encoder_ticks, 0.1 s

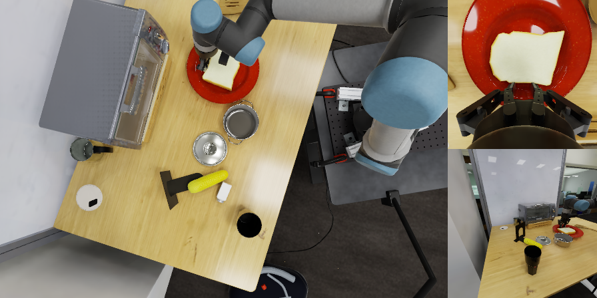R joints -219 -62 99 -131 -89 -192, 571 -292 30, 5 -3 -100, 46 89 0, 38. Camera 569 70 921, -1 -5 -100, -99 15 0
-448,1347,3176,558,1031,-134,38

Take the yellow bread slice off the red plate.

-448,1328,3191,602,1020,-136,38
